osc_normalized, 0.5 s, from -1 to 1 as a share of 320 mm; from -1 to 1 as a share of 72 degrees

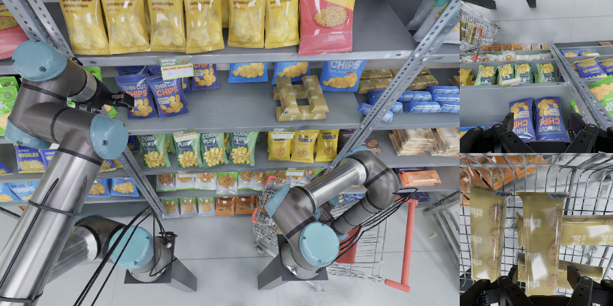R 265 -494 -672, -23 25 -94, -35 -92 -16, 76. L 366 331 309, 45 -2 -89, 2 100 -1, 88. Camera -160 -4 877, 53 -1 -85, -2 -100 1

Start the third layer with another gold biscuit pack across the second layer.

[0.000, 0.003, -0.006, -0.001, -0.001, 0.000, -0.33, 0.000, 0.000, 0.000, 0.000, 0.000, 0.000, -1.00]
